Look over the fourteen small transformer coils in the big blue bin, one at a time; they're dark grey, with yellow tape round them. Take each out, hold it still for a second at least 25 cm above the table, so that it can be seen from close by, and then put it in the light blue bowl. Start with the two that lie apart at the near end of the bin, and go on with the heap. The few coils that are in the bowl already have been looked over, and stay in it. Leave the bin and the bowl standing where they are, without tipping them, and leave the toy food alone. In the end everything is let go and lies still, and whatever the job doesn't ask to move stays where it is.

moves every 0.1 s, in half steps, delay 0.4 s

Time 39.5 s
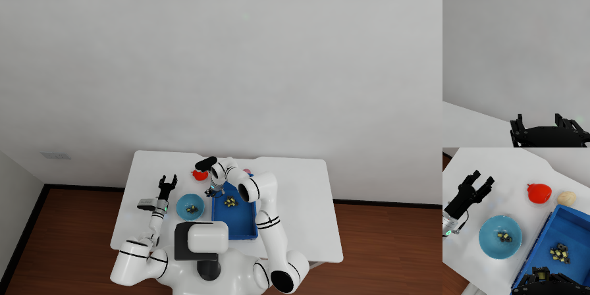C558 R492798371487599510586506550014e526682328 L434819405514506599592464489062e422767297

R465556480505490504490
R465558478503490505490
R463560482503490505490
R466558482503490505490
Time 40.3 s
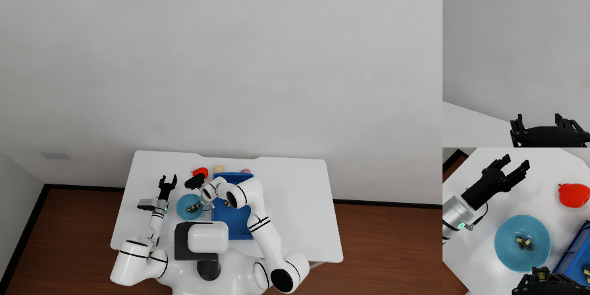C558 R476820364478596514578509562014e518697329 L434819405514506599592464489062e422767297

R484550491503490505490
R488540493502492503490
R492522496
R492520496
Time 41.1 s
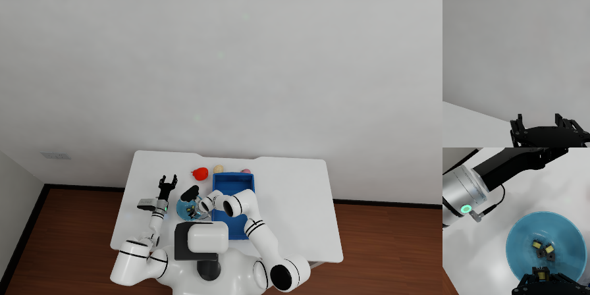C558 R467838361470594516570510571014e516716328 L434819405514506599592464489062e422767297

R500512500
R500514500
R499516498
R501514497
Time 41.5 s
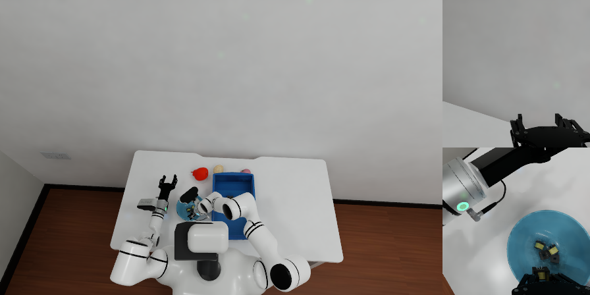C558 R466842360470594516570511571014e516720327 L434819405514506599592464489062e422767297

R502508499502500499514
R503504498502500499506
R500500500e508502504
Re509502506
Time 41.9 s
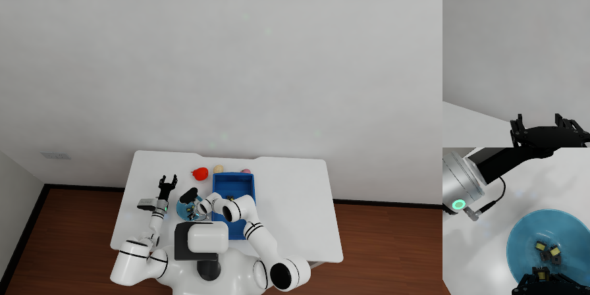C558 R465844361470594516570511571014e516723326 L434819405514506599592464489062e422767297

R503500505
R502498503
hold
hold
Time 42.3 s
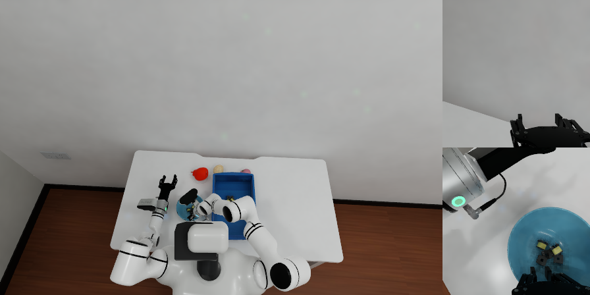C558 R465845360470594516570510571020e516724326 L434819405514506599592464489062e422767297

hold
R504482499
R511464498
R527444508
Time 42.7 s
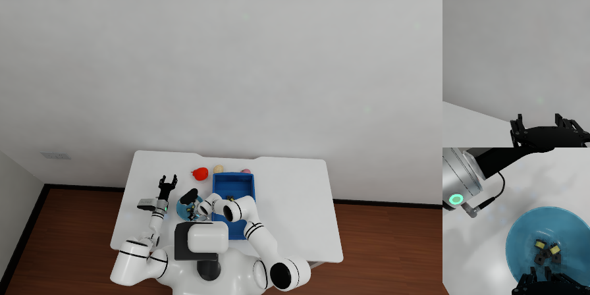C558 R466845360470594516570510571020e517723326 L434819405514506599592464489062e422767297

R544436511
R556444518502496499507
R561456522502492496507
R564466519501494494500
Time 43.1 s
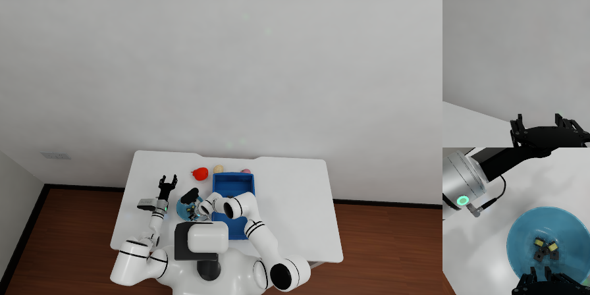C558 R468841359471594516570510571020e518718328 L434819405514506599592464489062e422767297

R541480511
R543488510499496496500
R561490512500492493500
R575488517500492493500
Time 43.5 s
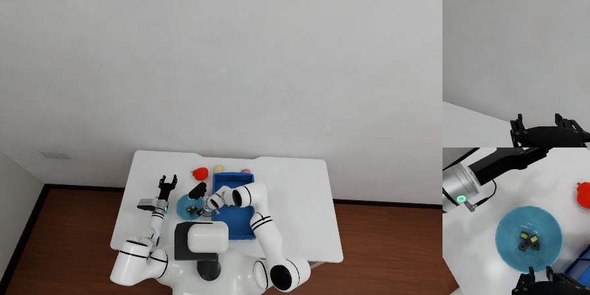C558 R479831362472595515567508574026e525706333 L434819405514506599592464489062e422767297

R547492512
R546498510499498496500
R558502511501494494500
R575502517500494493500
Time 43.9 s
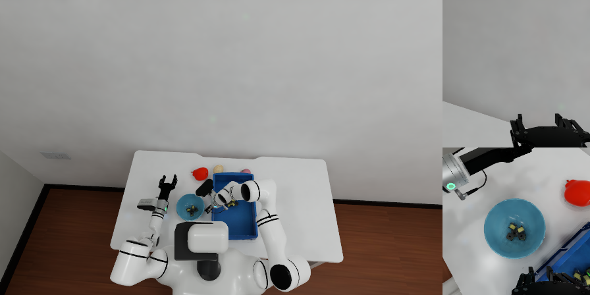C558 R490828365475596514563505578026e532702335 L434819405514506599592464489062e422767297

R548502511499496496500
R543506514499496496500
R556512515501492494500
R574514520500494493500
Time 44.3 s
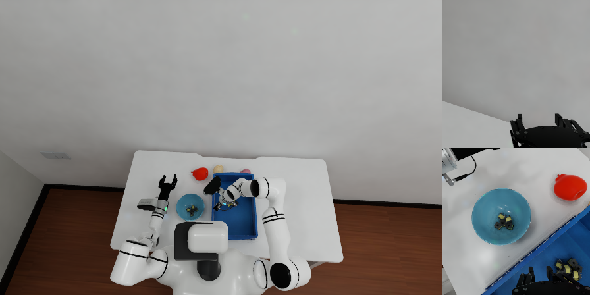C558 R503827368479597514559502581026e540701337 L434819405514506599592464489062e422767297

R546510510
R542516512499498496500
R547522512500492493500
R551524511500494493500
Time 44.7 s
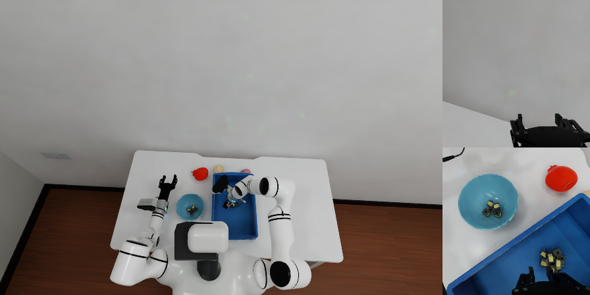C558 R514829371482597513554499584026e548703338 L434819405514506599592464489062e422767297

R525514505
R517518500499496496500
R517520503499492496500
R517522500499494496500
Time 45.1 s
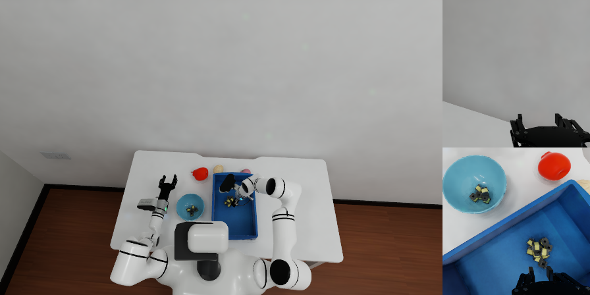C558 R523832375485598513551496586026e553706338 L434819405514506599592464489062e422767297

R514520500499496496500
R508514497
R505514497498496497500
R503516498499496496500
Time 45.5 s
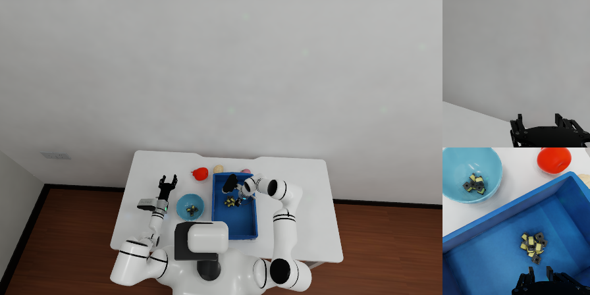C558 R526835376487598513548495588026e554709338 L434819405514506599592464489062e422767297

R501518497499496496500
R502518496499494496500
R502514496
R501510494
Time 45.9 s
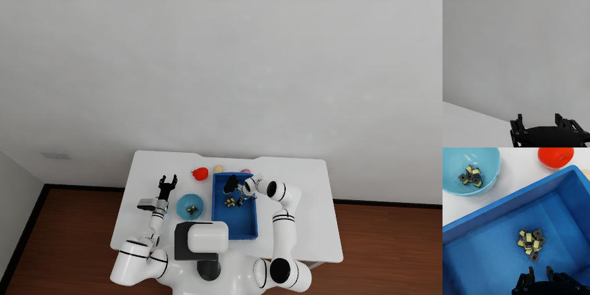C558 R528837377489599513545493589026e554712338 L434819405514506599592464489062e422767297

R502506496
R501504494
R499502496
R499502496
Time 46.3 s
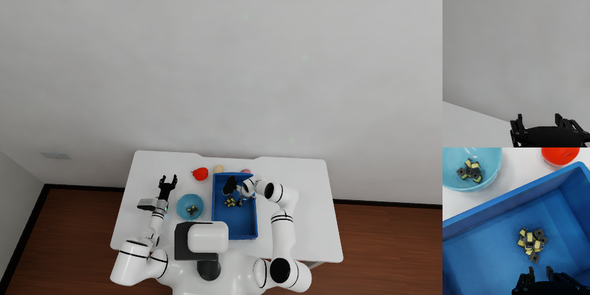C558 R528840377491599513543492590026e552715337 L434819405514506599592464489062e422767297

R499502496
R499502496
hold
hold
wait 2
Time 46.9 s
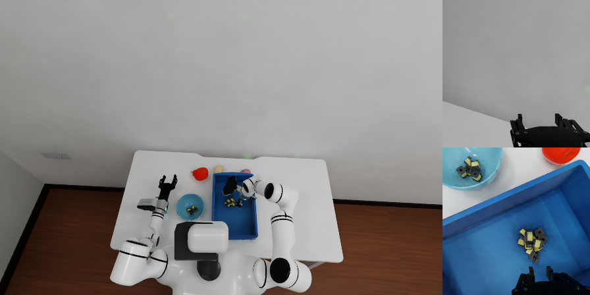C558 R528840377491599513543492590026e552715337 L434819405514506599592464489062e422767297

R493516505
R488532511
R489540505
R493536497
R497530495
R496524498
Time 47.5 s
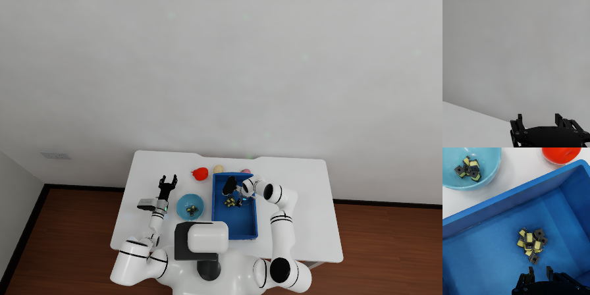C558 R527843378491599513542492590026e551719337 L434819405514506599592464489062e422767297

R497514499
R497510499
R498512501
R499516498
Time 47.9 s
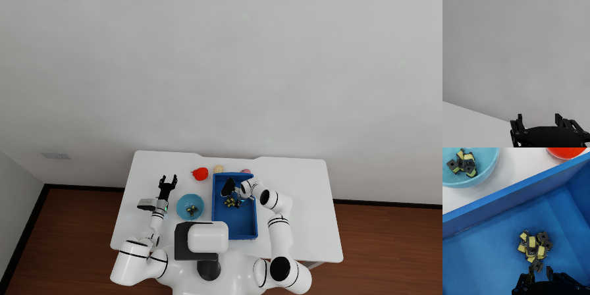C558 R526849378491599513543492590026e549726335 L434819405514506599592464489062e422767297

R498516497
R496514498
R496508498500500500474
R498502497500500500474
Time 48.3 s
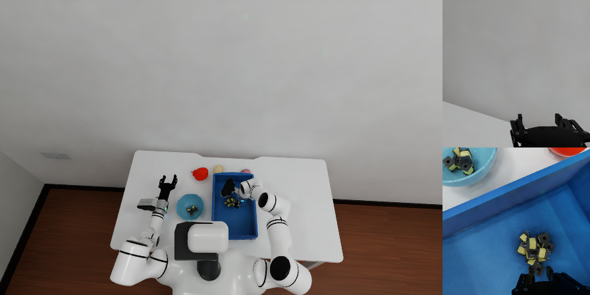C558 R526851379491599513543492590026e548730334 L434819405514506599592464489062e422767297

R500500500500500500486
R501498502500500500486
R503500501500500500487
R500500500
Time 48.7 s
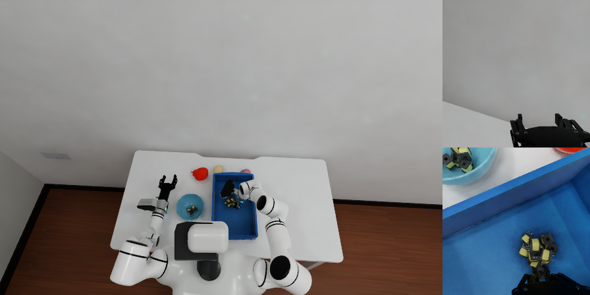C558 R526853379491599513543492590014e547733332 L434819405514506599592464489062e422767297

R501500502
R502486499
R501474497
R502448506500502500490
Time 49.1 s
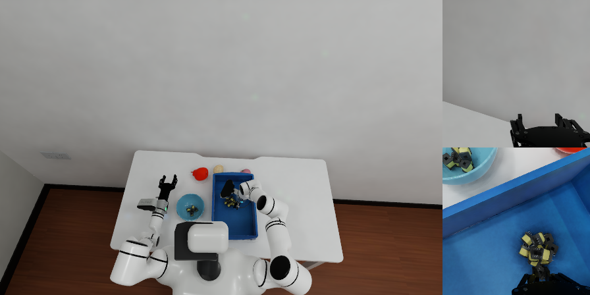C558 R526853379491599513543492590014e547733333 L434819405514506599592464489062e422767297

R501430509502506499490
R493408507500516500490
R485392506498524501490
R478384510498528501490
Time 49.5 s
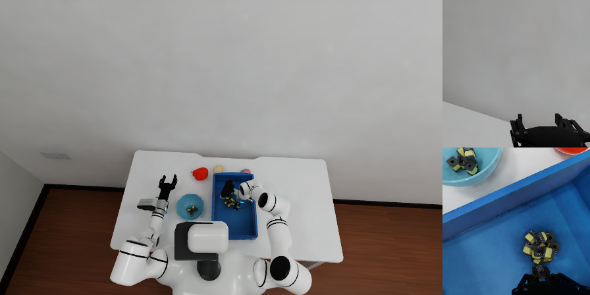C558 R525850377491599511544494590014e548727334 L434819405514506599592464489062e422767297

R473386506498528501490
R466388504498528501490
R461388503498528501490
R456390503498528501490
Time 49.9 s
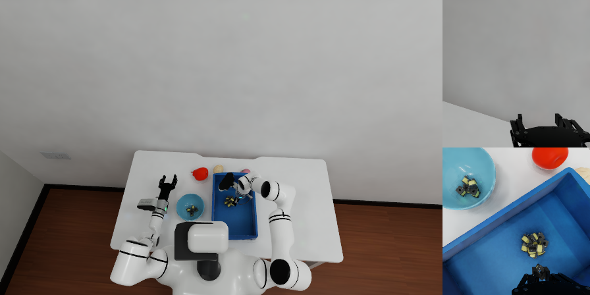C558 R523832376492599510557496582014e548709338 L434819405514506599592464489062e422767297

R455394502498528501490
R458410502498528501490
R460424501497528502490
R467442501497526502490
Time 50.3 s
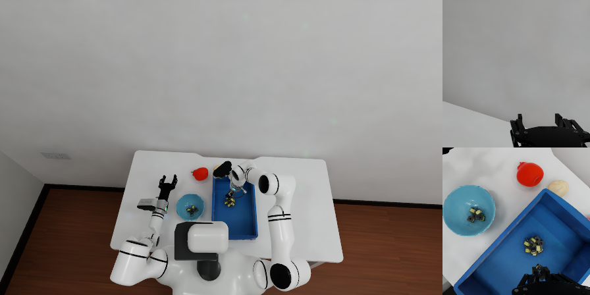C558 R515808375493599509576500565014e543689335 L434819405514506599592464489062e422767297

R472452502498526504490
R484474501498514501490
R496490505
hold
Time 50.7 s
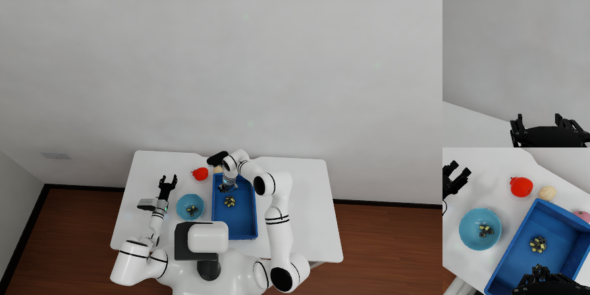C558 R507792374494600507588502547014e538681331 L434819405514506599592464489062e422767297

hold
hold
hold
hold
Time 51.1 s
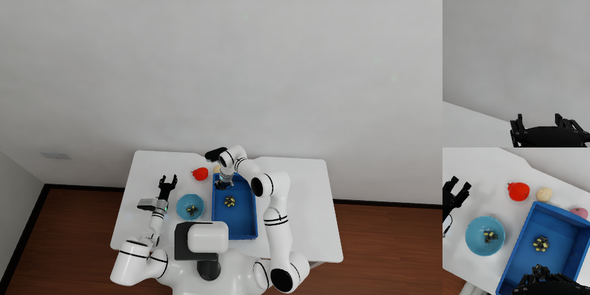C558 R505789375493600507591503541014e536679330 L434819405514506599592464489062e422767297

hold
hold
hold
hold
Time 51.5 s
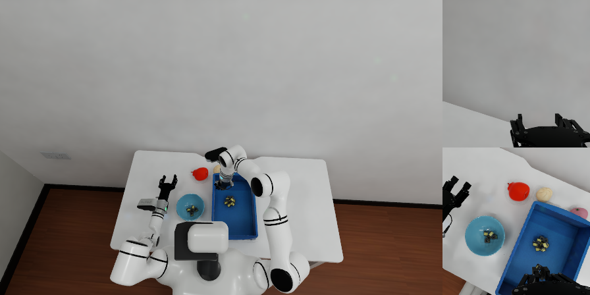C558 R505789375493600507591503541014e536679330 L434819405514506599592464489062e422767297

hold
hold
hold
hold
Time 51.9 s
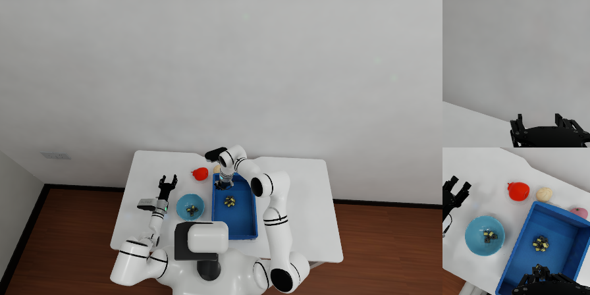C558 R505789375493600507591503541014e536679330 L434819405514506599592464489062e422767297

hold
R487512495504494502490
R474524491507490507490
R463538484506488508490
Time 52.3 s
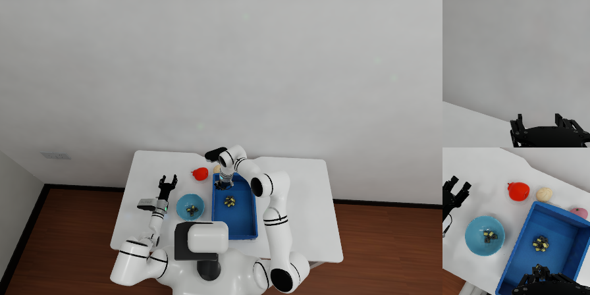C558 R505789375493600507591503541014e536679330 L434819405514506599592464489062e422767297

R455546484506488508490
R468536485505492507490
R470538484503492505490
R459546487505492507490
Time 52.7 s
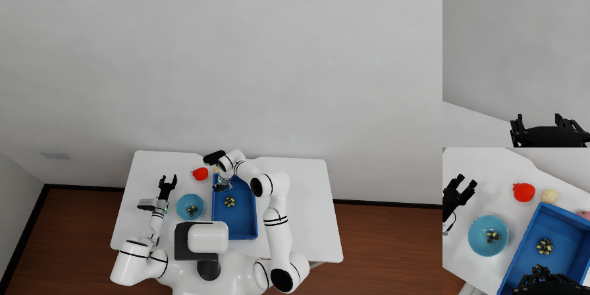C558 R502793374490599509589504545014e535679330 L434819405514506599592464489062e422767297

R455556480503490505490
R457558479503490505490
R456558482505490507490
R459558482505490507490
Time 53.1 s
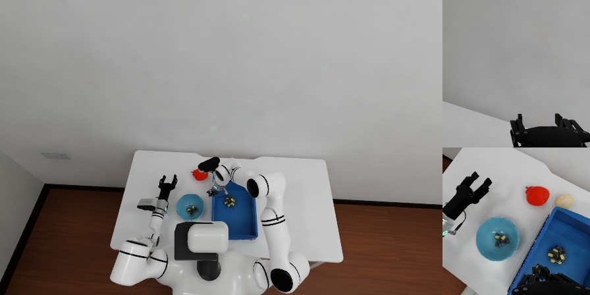C558 R494800371485598513586507551014e533683330 L434819405514506599592464489062e422767297

R460558484503492505490
R460560484503492505490
R462560483505490507490
R464564483505490507490
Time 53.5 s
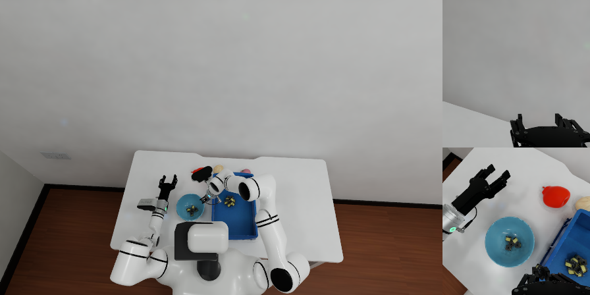C558 R485811368479597515581508558014e527690331 L434819405514506599592464489062e422767297

R464564486505490507490
R465564485503490505490
R472560488505490507490
R479552490503490508490
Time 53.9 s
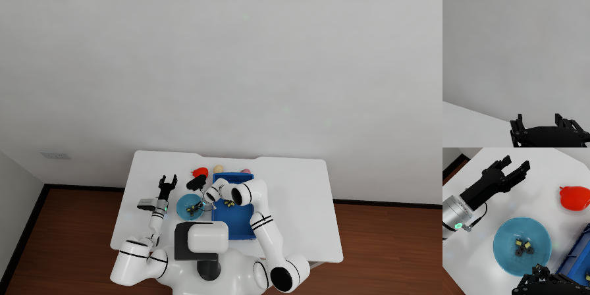C558 R476823365474595517577510563014e522700331 L434819405514506599592464489062e422767297

R486542493502492506490
R489522495
R492518496
R490520500
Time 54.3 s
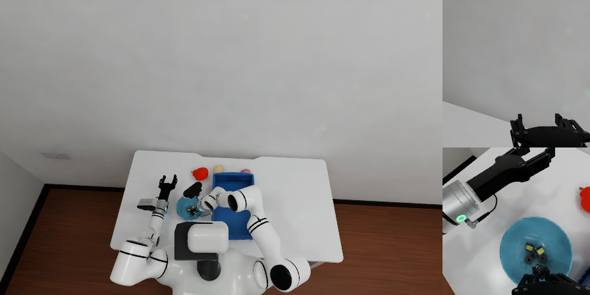C558 R470835364469593518571510570014e520712330 L434819405514506599592464489062e422767297

R494522495
R495520493
R496512498
R496512498
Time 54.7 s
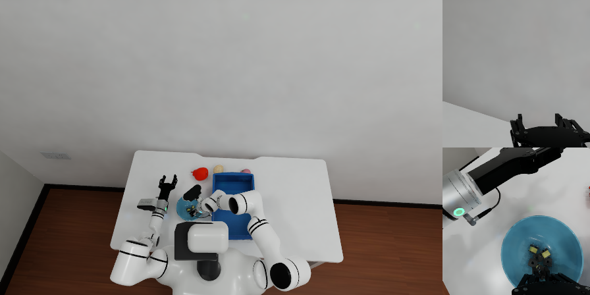C558 R467840364466592518569511571014e521719330 L434819405514506599592464489062e422767297

R497514499
R498516497
R498514497
R498508497500500500514
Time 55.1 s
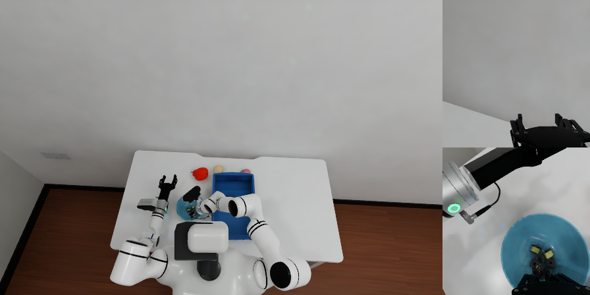C558 R466843364466592518569511571014e521724329 L434819405514506599592464489062e422767297

R501502497500502500506
hold
hold
hold
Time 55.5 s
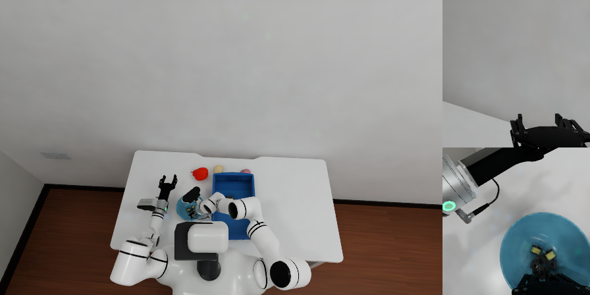C558 R466845364466592518569511571015e521726328 L434819405514506599592464489062e422767297

hold
hold
hold
R502490499
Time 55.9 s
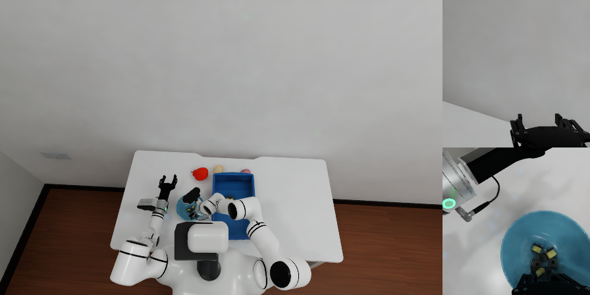C558 R466845363467593518569511571020e521726328 L434819405514506599592464489062e422767297

R503482498
R509470503
R516464506
R526458509500500500507
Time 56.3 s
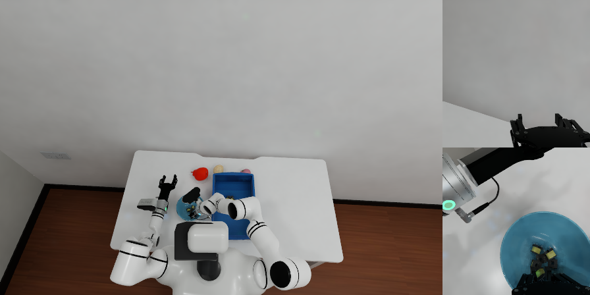C558 R466845363466592518570512571020e521724328 L434819405514506599592464489062e422767297

R534456511500500500507
R539458515500514500500
R543462517497530499500
R543468517496534501500
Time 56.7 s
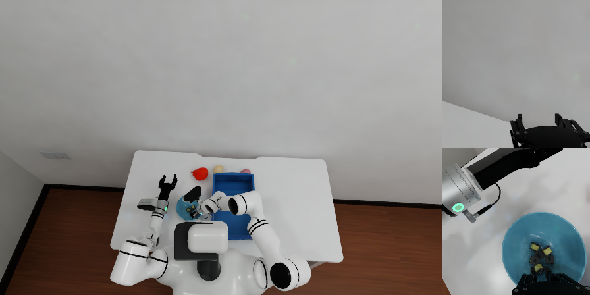C558 R469840362467593518570512571021e521718330 L434819405514506599592464489062e422767297

R546472517496536501500
R548476518494536499500
R547478516494536499500
R551484518496538501500
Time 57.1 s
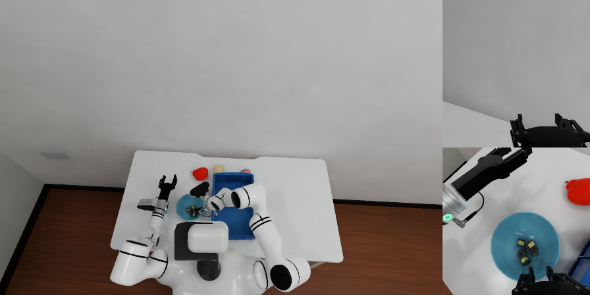C558 R478831365470593521581514557026e523707332 L434819405514506599592464489062e422767297

R551488518497538499500
R551490518494536499500
R548492518494536499500
R554496519494538499500
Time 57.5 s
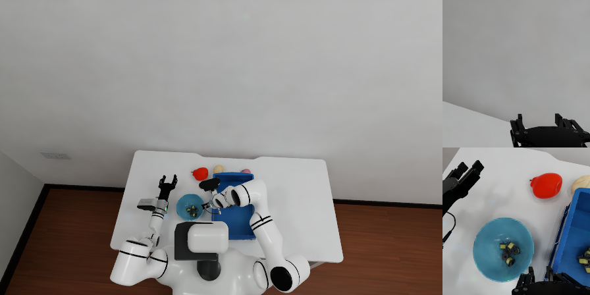C558 R489828368476594524594516531026e523700331 L434819405514506599592464489062e422767297

R553500517494536499500
R551504518493538500500
R551508518493538500500
R551514518494538499500
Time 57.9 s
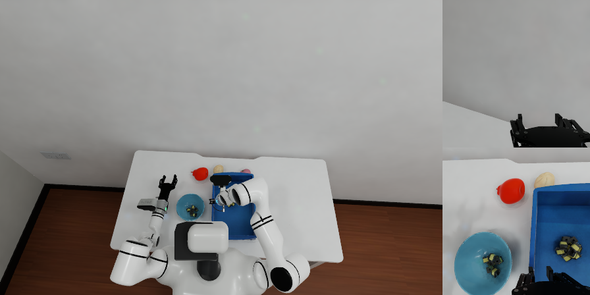C558 R498826371483595526598516507026e523698331 L434819405514506599592464489062e422767297

R547518516494536499500
R528516505494520499500
R521518503494520499500
R521520505496526501500
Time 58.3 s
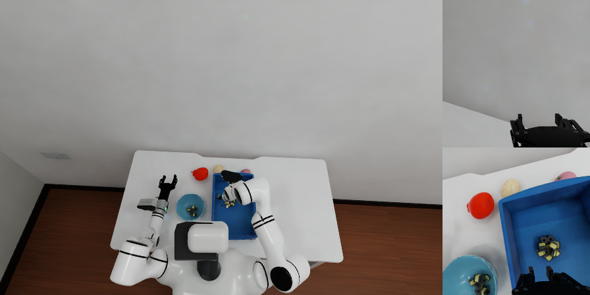C558 R510827377491596526596516475026e525699332 L434819405514506599592464489062e422767297

R518522502494522499500
R511514498496510498500
R506514498497512499500
R507516500496520501500
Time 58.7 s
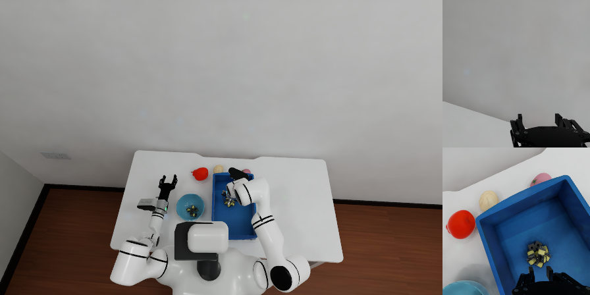C558 R515830379495597525590515460026e525702333 L434819405514506599592464489062e422767297

R506518498494520499500
R505514497496516501500
R504516495496514501500
R506516498496518498500
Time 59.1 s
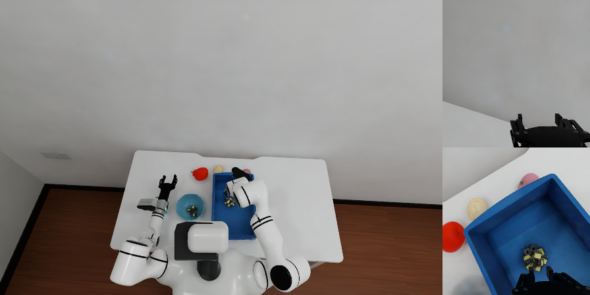C558 R517832380498597523584514448026e524706332 L434819405514506599592464489062e422767297

R502514496497512499500
R498510494
R501506494
R499502496
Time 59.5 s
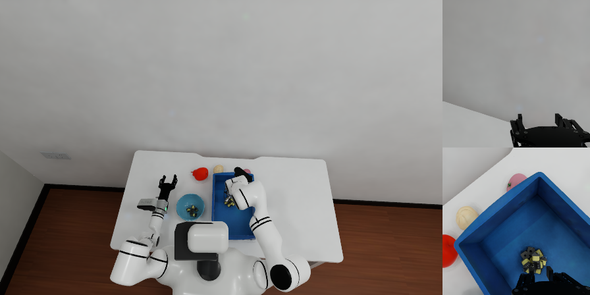C558 R518835381501598521575513435026e523710332 L434819405514506599592464489062e422767297

R499502496
R501502497
hold
hold
